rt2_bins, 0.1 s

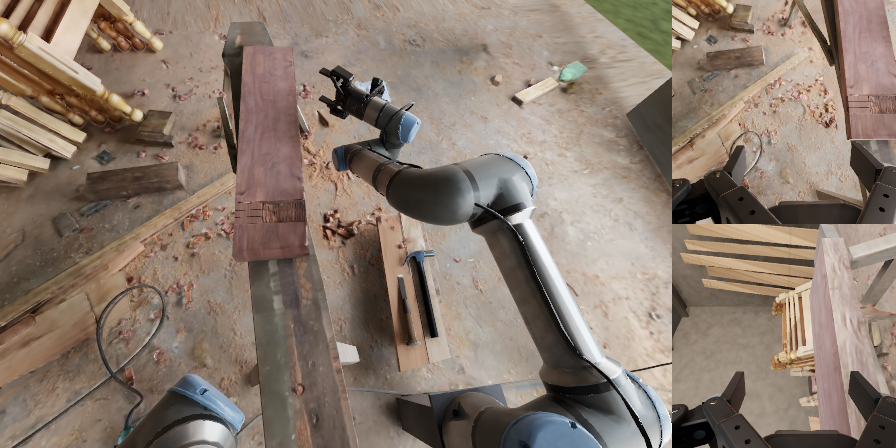R 920 -76 540, 66 75 -1, 0 -1 -100, 87. L 376 372 851, 48 1 -88, 0 -100 -1, 88. Camera 153 20 1118, 45 -13 -89, -13 -99 8

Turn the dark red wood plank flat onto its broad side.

0 126 125 135 128 128 128 1 128 128 128 128 128 128 0
